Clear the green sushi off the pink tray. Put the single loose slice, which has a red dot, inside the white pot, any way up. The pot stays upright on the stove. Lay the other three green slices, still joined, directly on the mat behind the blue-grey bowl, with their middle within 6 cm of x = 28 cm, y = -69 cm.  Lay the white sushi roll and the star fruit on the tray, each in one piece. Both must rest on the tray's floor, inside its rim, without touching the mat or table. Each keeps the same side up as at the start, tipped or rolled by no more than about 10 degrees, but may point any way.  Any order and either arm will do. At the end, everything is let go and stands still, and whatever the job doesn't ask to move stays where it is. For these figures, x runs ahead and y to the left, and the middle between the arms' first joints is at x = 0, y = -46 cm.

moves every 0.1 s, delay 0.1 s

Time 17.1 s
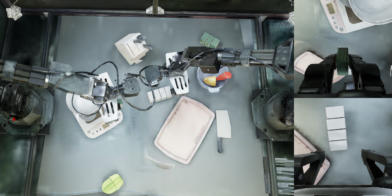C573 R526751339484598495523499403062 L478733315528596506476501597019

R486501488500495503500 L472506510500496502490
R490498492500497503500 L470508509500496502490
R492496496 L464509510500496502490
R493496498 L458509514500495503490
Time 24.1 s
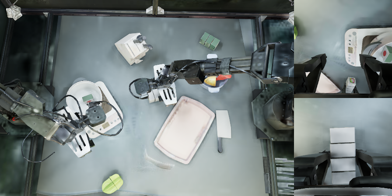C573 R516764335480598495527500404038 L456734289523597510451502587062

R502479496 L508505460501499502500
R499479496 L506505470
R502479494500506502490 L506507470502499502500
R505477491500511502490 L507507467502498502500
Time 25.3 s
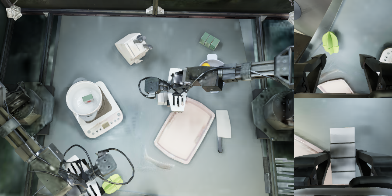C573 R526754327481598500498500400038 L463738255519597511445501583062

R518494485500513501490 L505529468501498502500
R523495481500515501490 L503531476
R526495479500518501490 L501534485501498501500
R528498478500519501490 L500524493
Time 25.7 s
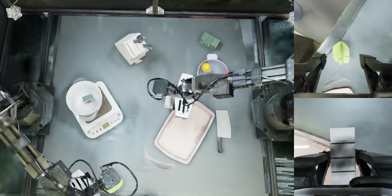C573 R533754322482598504478499402038 L465746246518598512442501582062

R528500479501519501490 L499514497
R519500486501512501490 L497507499
R515505488501509501490 L497506500
R513509490500510501490 L497505500
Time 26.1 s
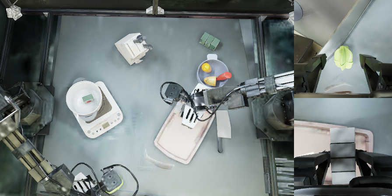C573 R541755315483598508457500410038 L465749245518598511441501581062

R513511490500510501490 L498506501
R510508492500506501490 L498505501
R506508495 L497506501
R503508497 L498505501
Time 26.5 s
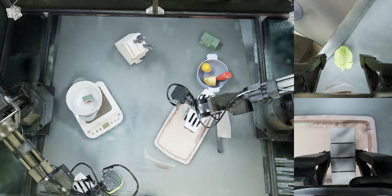C573 R545758312483598510447499415038 L465749245518598511441501581062

R501508498 L498505501
R502510498 L498505501
R504511499 L497505501
R504511499 L498505501
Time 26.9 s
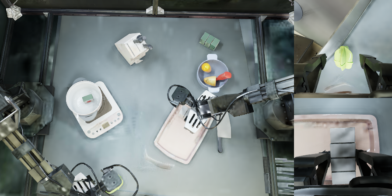C573 R545760312482598510447498415038 L465749245518598511441501581062

R503510498 L498505500
R502508498 L498505501
R503506498 L498506501
R503504499 L498505501
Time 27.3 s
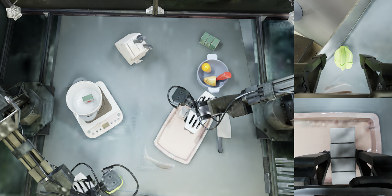C573 R545762312482598510447498415038 L465749245518598511441501581062

R503504499 L498505500
R503504499 L498505501
R503503499 L498505501
R503503499 L498505500
R503503499 L497506501
R503503499 L498505501
R503503499 L498505501
R503503499 L498505501
R503503499 L498505501
R503503499 L498505501
R502503499 L497505500
R502503499 L497505501
R502503499 L498505501
R502503499 L498505501
R503503499 L497506501
R503503499 L498505500
R503502499 L498505500
R503503498 L497505500
R503503499 L497505501
R502502499 L498505500
R503503499 L498505501
R503503499 L498505501
R503503499 L498505500
R503503499501500499526 L503506506
R502502499501500499526 L509507511
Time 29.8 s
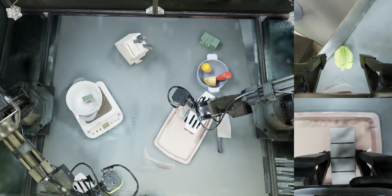C573 R545763311482598510447498415042 L465750244518598511441501581062

R502502499501499499518 L516513517
R502503499 L521519523
R501490499 L518529523
R502478499 L513536520503500502500
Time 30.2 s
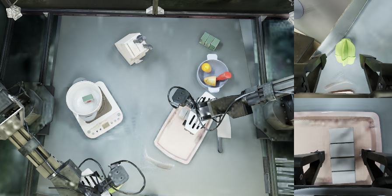C573 R546763311482598510447500415062 L472752248519598510441503581062

R507467500 L505535513503501502500
R511461499 L501531509502501502500
R512466499 L498524507
R523478500 L497520507502501502500
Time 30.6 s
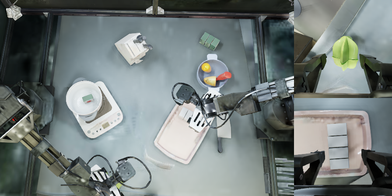C573 R549753312483598511446500416062 L475761251518598510441503581062

R534488501 L496517507503501501500
R539493502 L496516507503501501500
R540497502 L495513506503501502471
R542500502 L495509506502500502471
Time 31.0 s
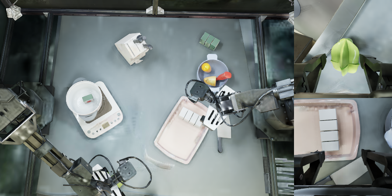C573 R560748312482598511447500415062 L476764251519598511442503581056

R536501501 L495508505502500502483
R531501501 L495508505502500502487
R530502501 L495508505502500502487
R520502501 L495508506502500502487
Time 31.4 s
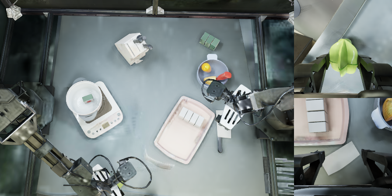C573 R572747313481598511447499415062 L476764251519598511442503581047

R510503500 L495508506502500502490
R504502500 L496496505
R502502500 L496485506
R502502500 L504475511502503501490
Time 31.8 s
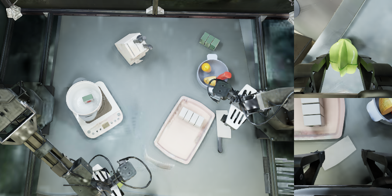C573 R575747313481598511447499415062 L475764252518598512442501581047

R502502500 L516465513501506500490
R502502500 L521464512499507499490
R502503500 L527474516499507499490
R502503500 L532483519499507499490
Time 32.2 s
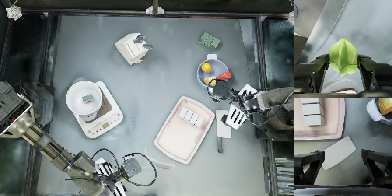C573 R575747313481598511447499415062 L479755256517598512448498585047

R501502500 L536488522499507499490
R501502500 L525493515500504499490
R502503500 L524497515500504499490
R501502500 L528500516500507500490
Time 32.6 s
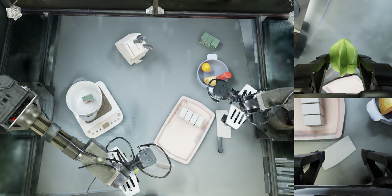C573 R575747313481598511447499415062 L489751263518598510454500589047

R501502499 L535500521500508500490
R501502500 L526501518500504499490
R502503500 L526500516500504499490
R501502500 L530499516500507499490
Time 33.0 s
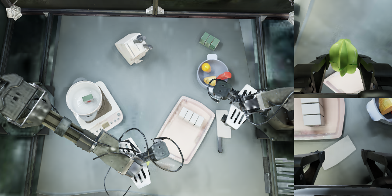C573 R575747313481598511447499415062 L498751269519598508461500592047

R501502499 L535499520500508500490
R501502499 L525500518500504500490
R502502500 L525499517500504499490
R501502500 L529499516500507499490
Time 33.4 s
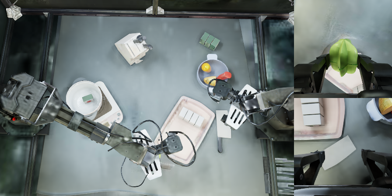C573 R575747313481598511447499415062 L508752275519598507469500595047

R501502500 L535498520500508499490
R502502500 L526498517500504499490
L526500517500504499490
R501502500 L530501517500506499490
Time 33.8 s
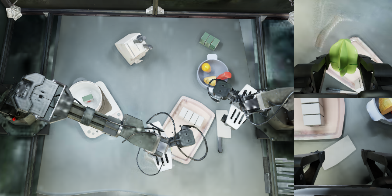C573 R575747313481598511447499415062 L518752282520598505476500597047

R501502500 L535503520500508500490
R501502499 L525501517500504500490
R501502500 L520509514499503499490
R501502500 L517514509499505498490
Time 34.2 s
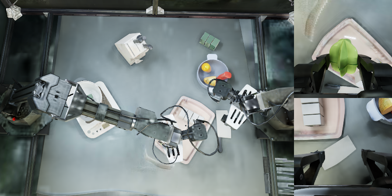C573 R575747313481598511447499415062 L527754288519598504483499599047

R501502500 L517516506500506498490
R502503500 L515514507500505498490
R501502500 L513509506500503499490
R501502499 L510506503
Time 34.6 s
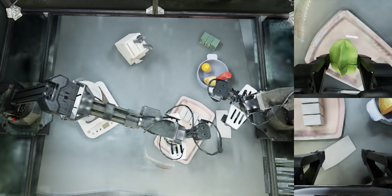C573 R575747313481598511447499415062 L531761290519598503489499599047

R502503500 L506507502
R501502500 L504505500
R501502500 L504505499
R501502500 L503505500
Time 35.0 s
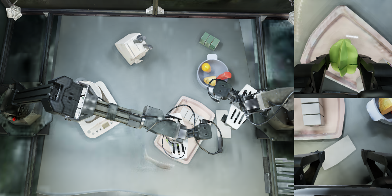C573 R575747313481598511447499415062 L532764290520598502490500599047

R501502500 L502508500
R501502500 L501510502
R501502500 L500511502
R501502499 L498510501
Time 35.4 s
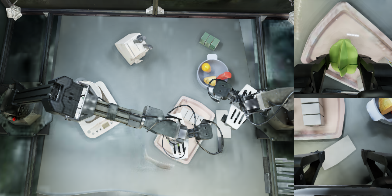C573 R575747313481598511447499415062 L533764290522598502490500599047

R501502500 L498510502
R501502500 L499509501
R501502500 L497510502
R501502500 L498510501
R501502500 L498510502
R501502500 L497510502
R501502500 L497511502
R501502499 L497510502
R501502499 L497511502
R501502500 L497510502
R501502499 L497510501
R501502500 L498509502
R501502500 L497509502
R501502500 L497510502
R501502500 L497509501
R501502500 L497510502
R501502499 L497510501
R501502499 L497510501
R501502500 L497509502
R501502500 L497510502
R501502500 L497510501
R501502500 L497510502
R501502499 L497509502
R502502500 L497510502
R501502500 L497510501500500501517
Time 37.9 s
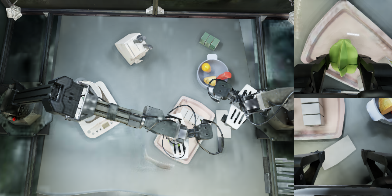C573 R575747313481598511447499415062 L534764290522597502490501599047

R501502500 L497509502500501501517
R501502500 L496509501500501502512
R501502500 L499502501
R501502499
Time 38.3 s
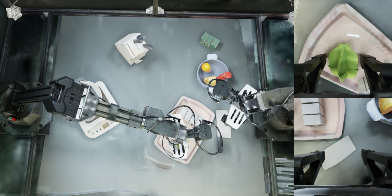C573 R575747313481598511447499415062 L533766290521598501490501599062

R501502499 L499501502
R501502500
R501502500 L500489502
R501502499 L500477501
R501502500 L488463503
R501502500 L479449504500500497500
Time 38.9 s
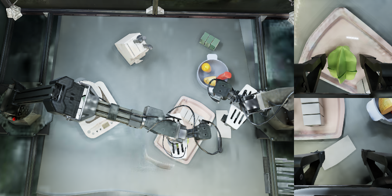C573 R575747313481598511447499415062 L531765291518598502490500600062

R502503500 L468443506500500496500
R501502499 L461447507
R501502500 L457450507
R501502500 L456452507
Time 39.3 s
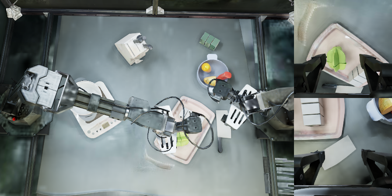C573 R575747313481598511447499415062 L520749294520598502490500599062

R501502499 L456455506
R501502500 L457458505
R501502500 L464466504
R501502500 L472473502
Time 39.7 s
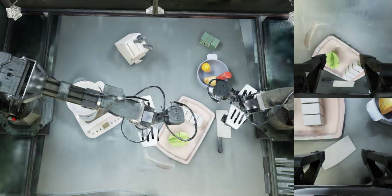C573 R575747313481598511447499415062 L506734297521598502490500599062

R501502500 L483486500
R501502500 L491493498
R501502499 L496498498
R501502500 L497498498
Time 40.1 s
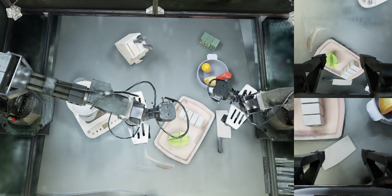C573 R575747313481598511447499415062 L501729298521598502490500599062

R501502500 L498498498
R501502500 L498498498
R501502500 L498498498
R501502500 L498498498
R501502500 L498498497
R501502500 L498498497
R501502500 L498498498
R501502500 L498498498
R501502500 L498498497
L499498498
L499499499
L499499498
hold
L499499498
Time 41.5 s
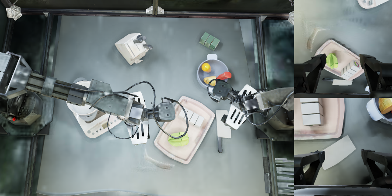C573 R576748313482598511447500415062 L500729297521598502490500599062

L499499499
L499499499
hold
L499498499
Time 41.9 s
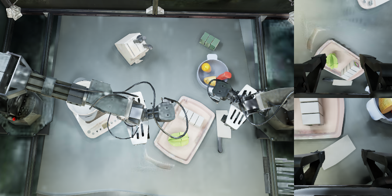C573 R576748313482598511447500415062 L500729297521598502490500599062

L500498499
L500498499
hold
hold
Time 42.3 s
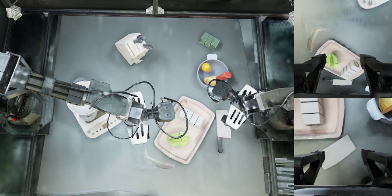C573 R576748313482598511447500415062 L500729297521598502490500599062

hold
hold
hold
hold
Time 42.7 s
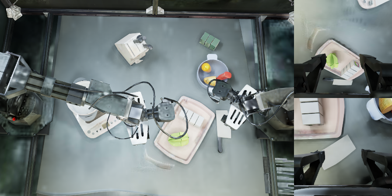C573 R576748313482598511447500415062 L500729297521598502490500599062

done
